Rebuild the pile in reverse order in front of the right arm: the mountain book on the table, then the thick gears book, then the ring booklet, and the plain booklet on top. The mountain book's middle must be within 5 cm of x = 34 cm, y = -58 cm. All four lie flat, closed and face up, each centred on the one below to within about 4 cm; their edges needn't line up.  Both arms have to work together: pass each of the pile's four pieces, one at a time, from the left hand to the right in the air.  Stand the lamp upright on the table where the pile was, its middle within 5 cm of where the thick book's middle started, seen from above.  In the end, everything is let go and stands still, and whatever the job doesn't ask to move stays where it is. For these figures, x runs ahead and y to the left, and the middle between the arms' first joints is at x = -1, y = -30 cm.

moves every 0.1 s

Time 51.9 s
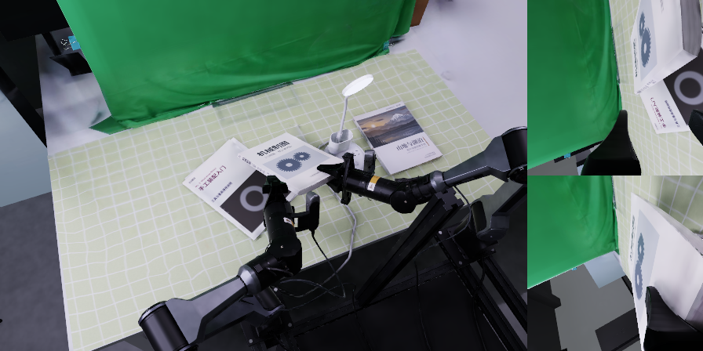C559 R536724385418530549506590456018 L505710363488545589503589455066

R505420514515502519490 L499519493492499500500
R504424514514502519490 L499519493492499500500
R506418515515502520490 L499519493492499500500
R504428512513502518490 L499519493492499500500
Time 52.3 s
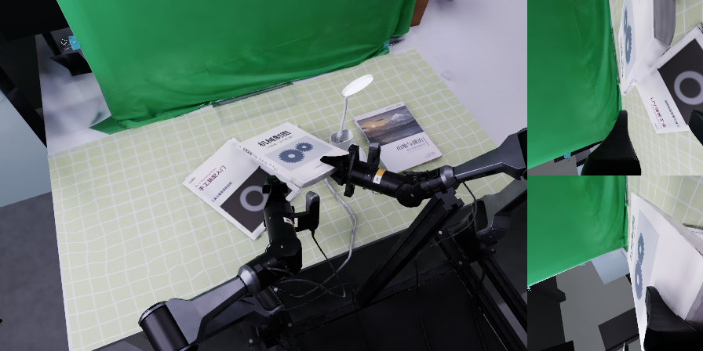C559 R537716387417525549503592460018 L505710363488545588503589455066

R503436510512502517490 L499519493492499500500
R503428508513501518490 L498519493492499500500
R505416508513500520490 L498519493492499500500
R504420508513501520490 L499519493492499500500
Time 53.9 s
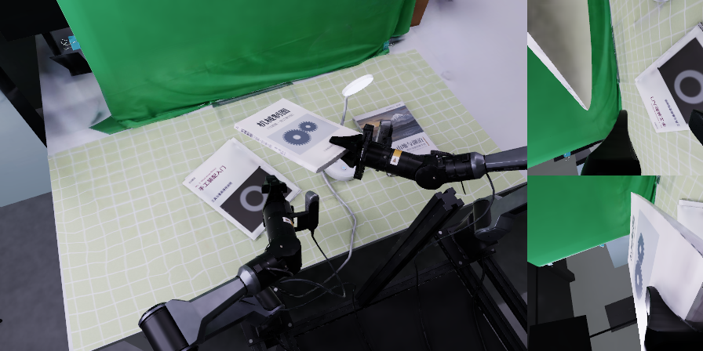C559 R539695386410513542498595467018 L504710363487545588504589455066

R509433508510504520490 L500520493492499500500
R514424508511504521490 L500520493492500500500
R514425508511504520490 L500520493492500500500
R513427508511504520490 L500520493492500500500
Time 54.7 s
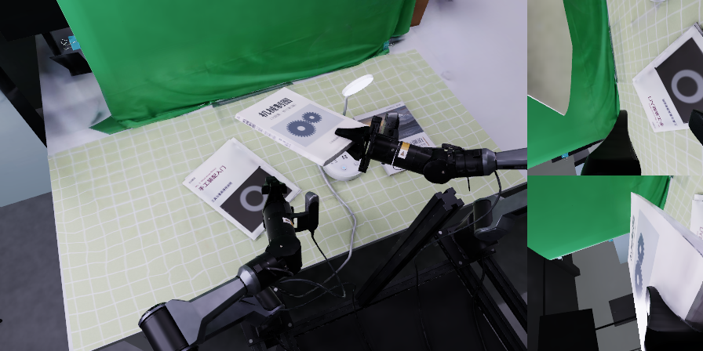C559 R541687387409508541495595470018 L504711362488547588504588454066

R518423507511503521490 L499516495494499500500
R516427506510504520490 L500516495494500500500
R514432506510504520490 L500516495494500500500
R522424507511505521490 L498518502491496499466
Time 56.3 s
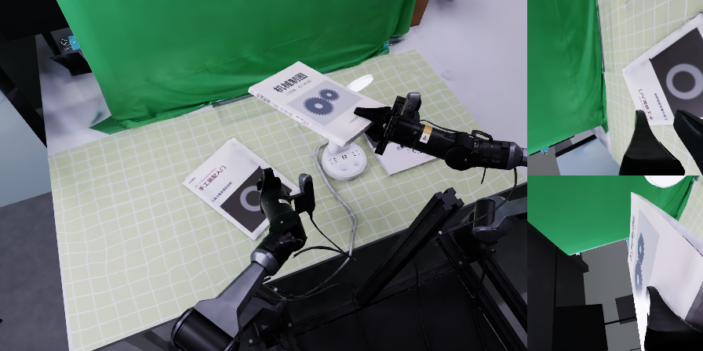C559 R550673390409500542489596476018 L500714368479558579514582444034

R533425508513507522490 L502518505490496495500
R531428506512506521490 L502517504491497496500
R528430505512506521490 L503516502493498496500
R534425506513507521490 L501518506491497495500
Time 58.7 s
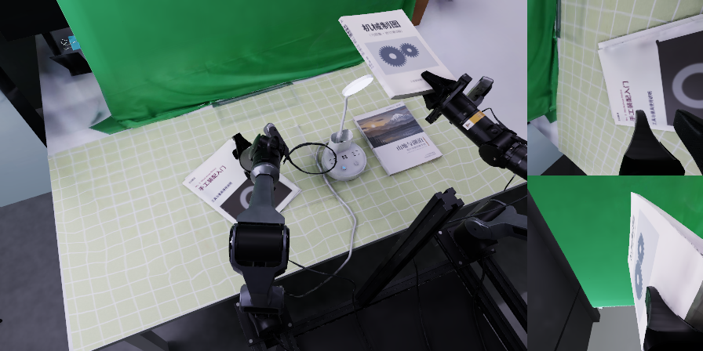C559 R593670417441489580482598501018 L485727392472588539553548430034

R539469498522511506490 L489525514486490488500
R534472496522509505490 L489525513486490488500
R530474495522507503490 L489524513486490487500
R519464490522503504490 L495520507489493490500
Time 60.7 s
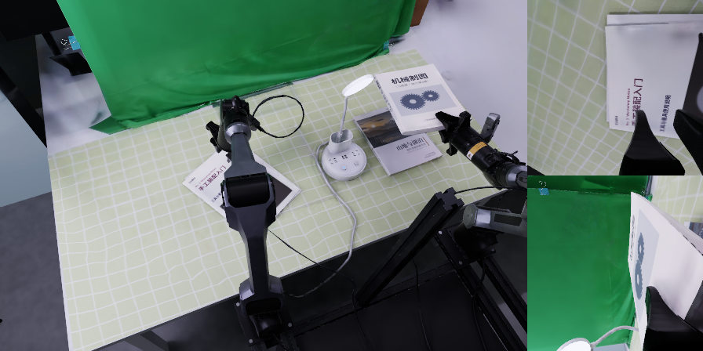C559 R619717424458519589512598484018 L472736404482598513574522437034

R491491501506491501490 L509511496497500495500
R489495502505489501490 L509511496498499495500
R489496503504489501490 L509511496498499495500
R488500504503487501490 L510511496497500495500
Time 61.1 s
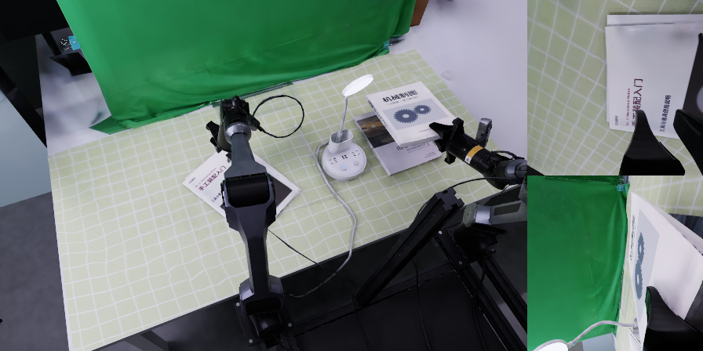C559 R619728423453532582517595473018 L472736404482598513574522437034

R487502505502486501490 L509511496497500495500
R487499506503485501490 L509511496497500495500
R488496506504486502490 L509511496498500495500
R488498505503486501490 L509511496497500495500
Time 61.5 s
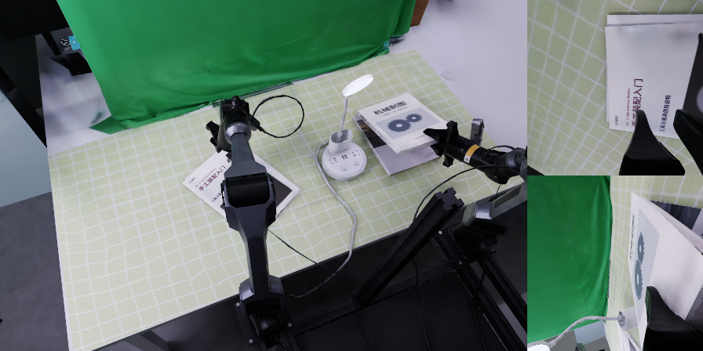C559 R618734424445538574521592468018 L472736404482598513574522437034

R487506501501486500490 L509511496497500495500
R488510496500488498540 L509511496497500495500
R490514492500491497540 L509511496497500495500
R492515490500494496540 L509511496497500495500
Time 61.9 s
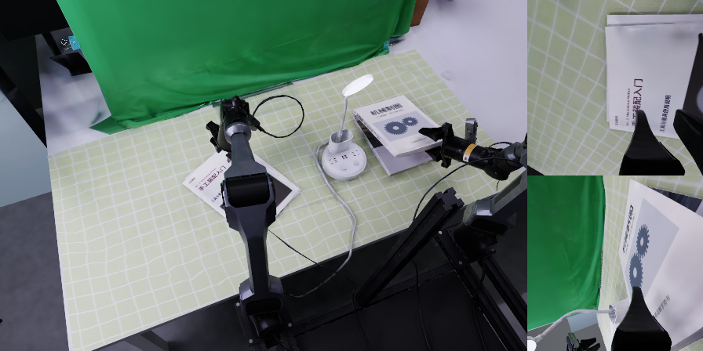C559 R616739424439542568527591468047 L472736404482598513574522437034

R495513493501497496530 L509511496498500495500
R497512495501498496515 L509511496498500495500
R498512496501499496505 L509511496497500495500
R498512496501500497500 L509511495497500495500
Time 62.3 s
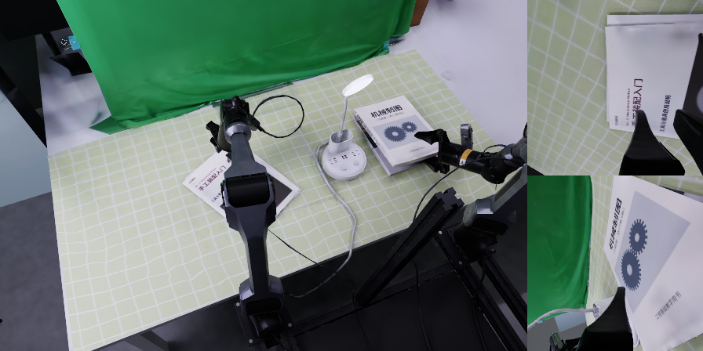C559 R615746421440548564534588466077 L472736404482598513574522437034

R498512496501500497500 L510511496497500495500
R504506491501500498500 L510511496497500495500
R508500487501500499500 L509511496497500495500
R511499484500500499500 L509511496498500495500
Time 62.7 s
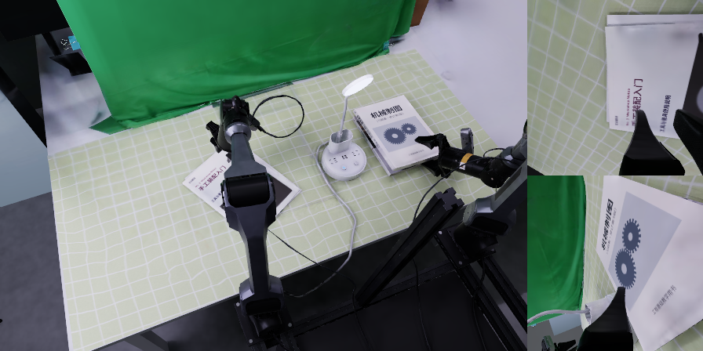C559 R617749419442550565536587465077 L472736404482598513574522437034

R507499487 L509511496498500495500
R505499487 L509511496497500495500
R505498488500499499500 L509511496497500495500
R505498489 L509511496497500495500
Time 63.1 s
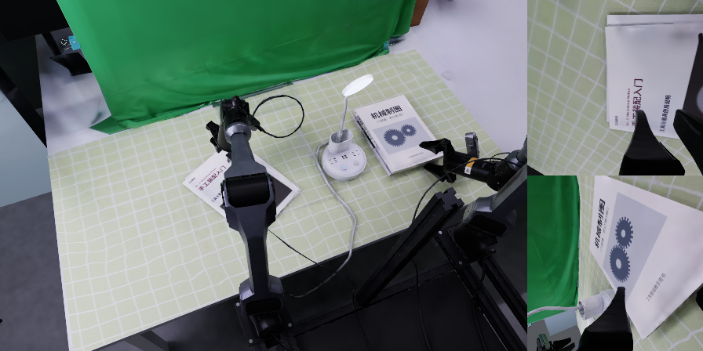C559 R620750415443552563538585464077 L472736404482598513574522437034

R503495491501499500500 L509511496497500495500
R502493492 L509511496498500495500
R502494491 L509511496498500495500
R501495491500499501500 L509511496497500495500
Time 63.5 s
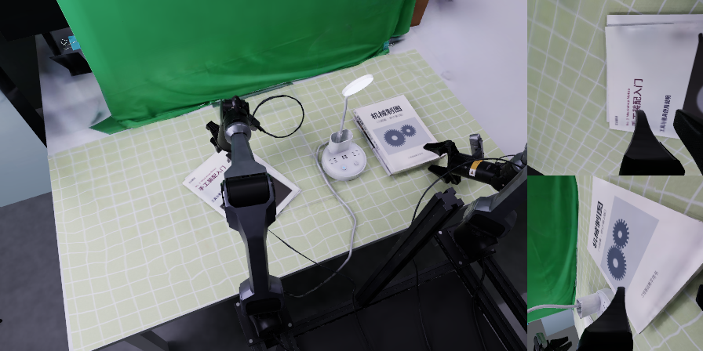C559 R623749413444553563540584464077 L472736404482598513574522437034

R498495493 L510511496497500495500
R497496495 L509511496497500495500
R497497497 L509511496497500495500
R497497497 L509511496497500495500
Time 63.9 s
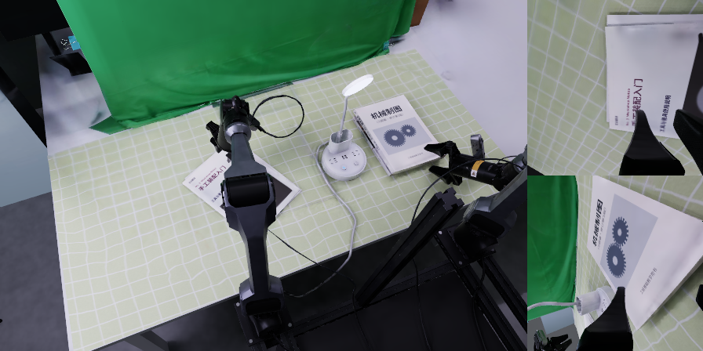C559 R623749412443553563540584464077 L472736404482598513574522437034

R497497497 L509511497498500495500
R497497497 L509511496498500495500
R497497498 L509511496497500495500
R497497498 L510511496497500495500
R497497497 L510511496497500495500
R497497497 L509511496497500495500
R497497497 L509511496497500495500
R497497497 L509511496498500495500
R497497498 L509511496498500495500
R497497498 L509511496497500495500
R497497498 L509511496497500495500
R497497498 L498513506498496492500
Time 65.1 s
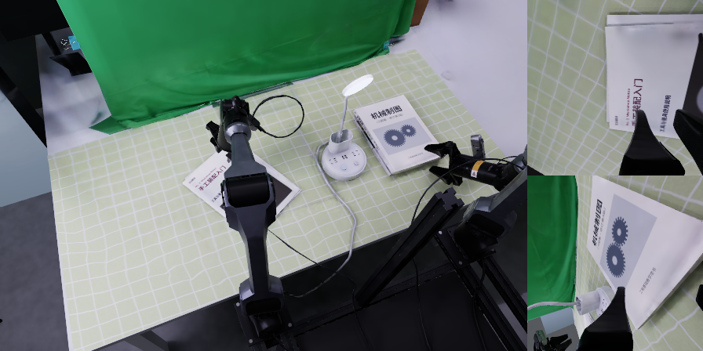C559 R623749412443554563540584464077 L472736404482598513574522437034

R497497499 L487515516500492490500
R497497499 L482516520500491489500
R497497498 L480519521501489488500
R497497498 L481521523503488488500
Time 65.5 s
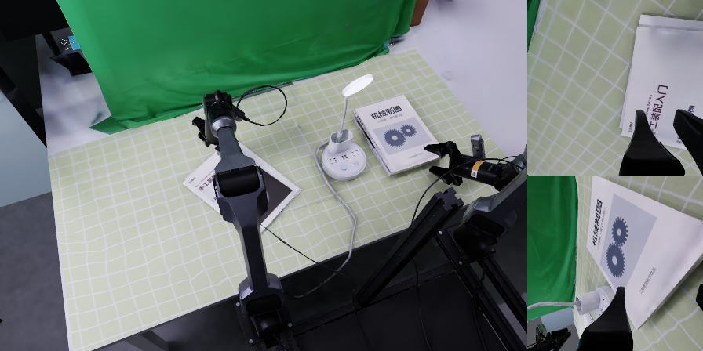C559 R623749412443554563540584464077 L463738412486598514582520447034

R497497499 L485521520503489488500
R497497499 L487524520504487487500
R497497498 L488525519504485486500
R497497498 L494522515503487487500
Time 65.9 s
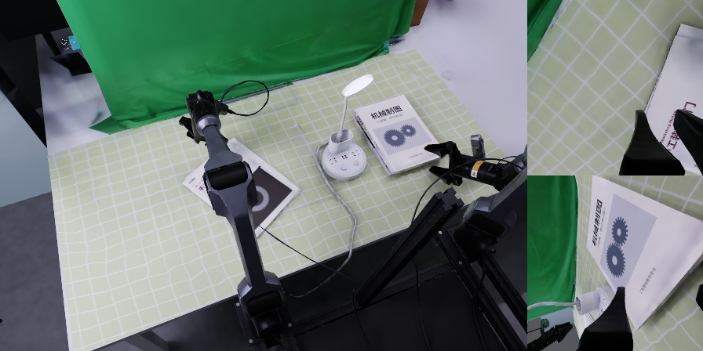C559 R623749412443554563540584464077 L455743419491598518590516459034

R497497499 L499524511502487487500
R497497499 L501524508502487487500
R497497498 L503524507502488487500
R497497499 L505519506501492489500
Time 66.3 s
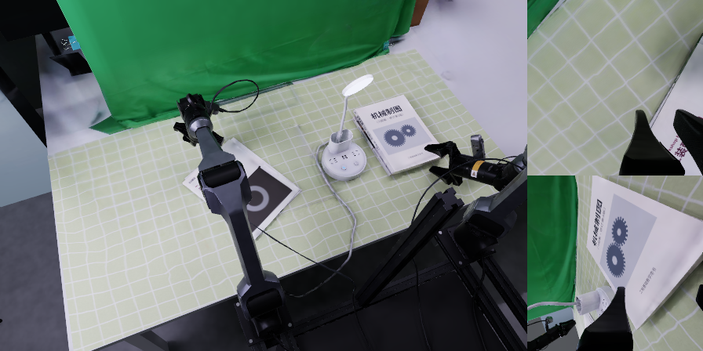C559 R623749412443554563540584464077 L452748421496598518595509471034

R497497499 L507517505501493490500
R497497498 L509517504501493490500
R497497499 L510518502500493489500
R497497499 L509518502500493490500
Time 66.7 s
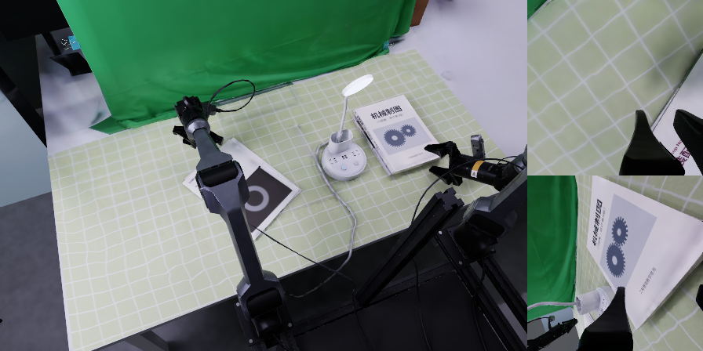C559 R623749412443554563540584464077 L453751421500598518597505477034

R497497499 L509518502500493490500
R497497498 L509517502500493490500
R497497498 L509515502500494491500
R497497499 L509512502500495492500
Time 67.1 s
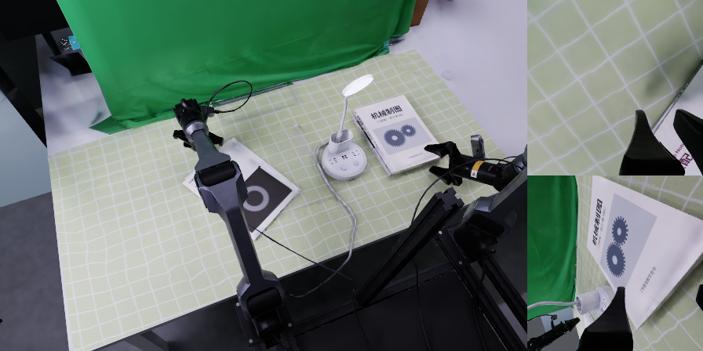C559 R623749412443554563540584464077 L453754421503598517598500483034

R497497499 L508509502501497493500
R497497499 L508508502501498494500
R497497499 L509508502501498494500
R497497499 L509508501500499494500
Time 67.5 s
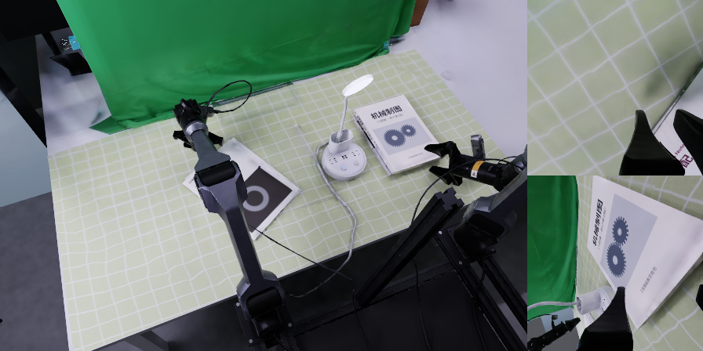C559 R623749412444553563540584464077 L453754421503598518599500483034

R497498499 L508508501500499494500
R497498499 L508508501501499494500
R497498499 L509508501500499494500
R497498499 L509508500500499494500
R497498499 L509508500500499494500
R497498499 L509508500500499494500
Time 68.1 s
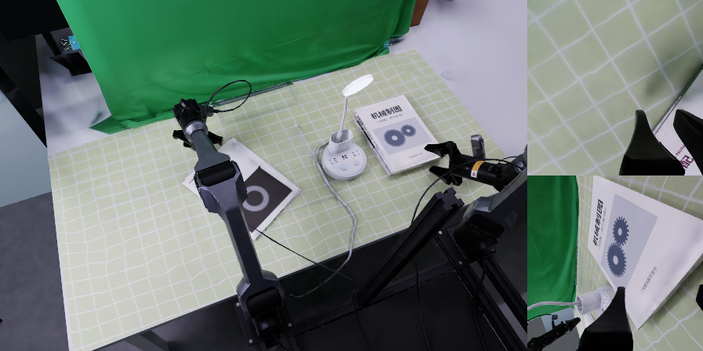C559 R623749412443553563539585464077 L453754422503598518599500484034

R498498499 L509509500500499494500
R498499499 L509508500500499494500
L509508500500499494500
L509509500500499494500
L509508500500499494500
L509509500500499494500
L515521497498498490500
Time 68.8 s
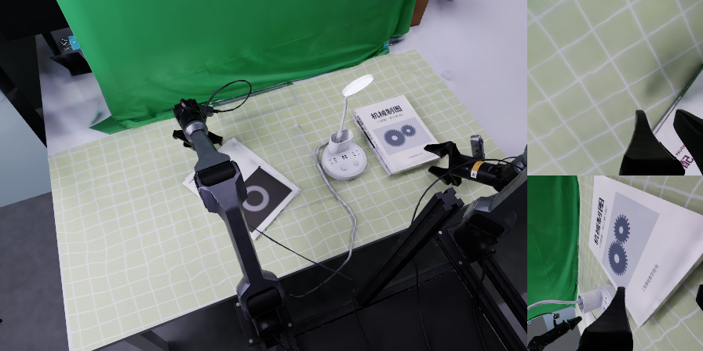C559 R622748412443553563539585464077 L453754422503598518599500484034

L521532494495498485500
L522535492495498486500
L522533490495499488500
L521522489497499491500
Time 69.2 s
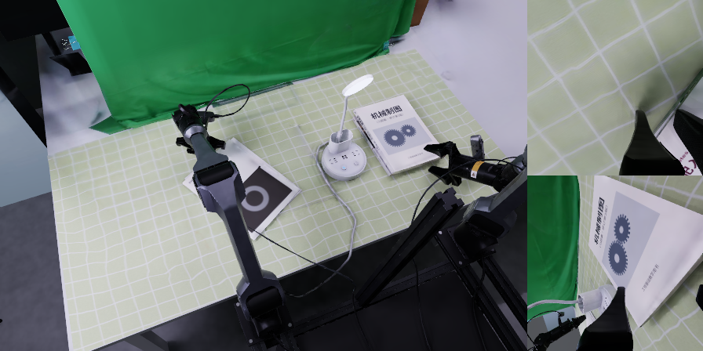C559 R622748412443553563539585464077 L455760420510598516599492486034

L522517488498500493500
L528517483497500493500
L533517480497501493500
L540516476496501492500
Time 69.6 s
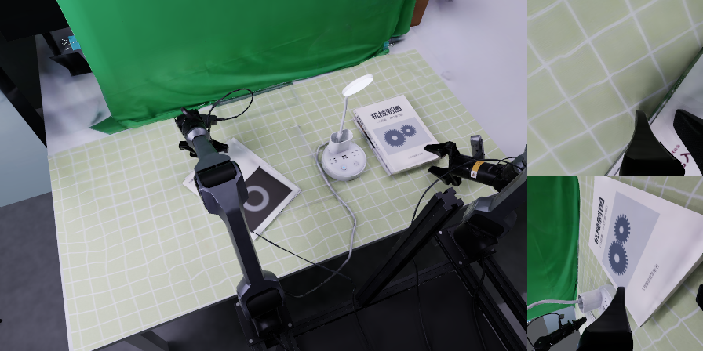C559 R622748412443553563539585464077 L457760417509598517599493487034

L545516474496501490500
L550515471496501488500
L553514468495501486500
L547513472495501486500
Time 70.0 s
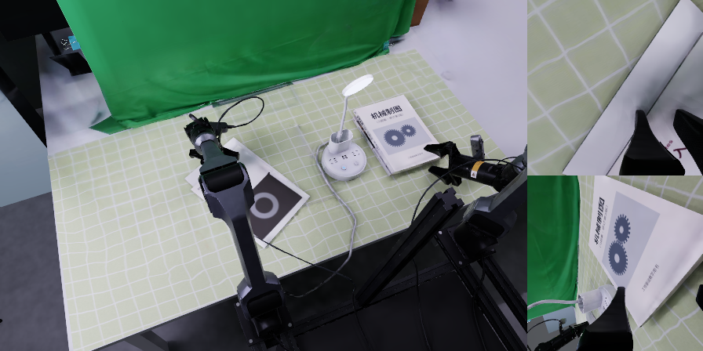C559 R622748412443553563539585464077 L467760410513598516598489486034

L547513472495501489500
L549513469496501491500
L545513472496501493500
L547513470496500493500
